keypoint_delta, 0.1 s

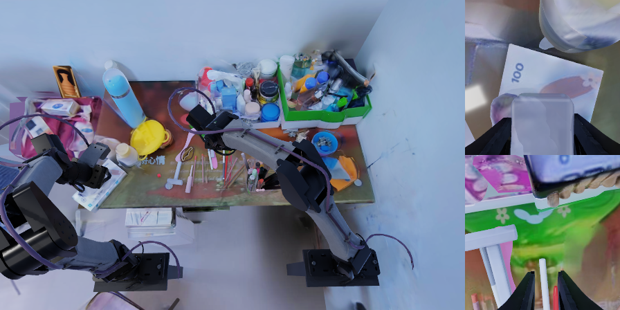R -30 795 417, 6 91 41, 100 -3 -8, 17. L -424 792 294, 12 95 30, 94 -1 -35, 41. Camera 854, 0 91 42, 100 0 0

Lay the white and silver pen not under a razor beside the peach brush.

R499523497518501498509497498 L501495499494496513520497505
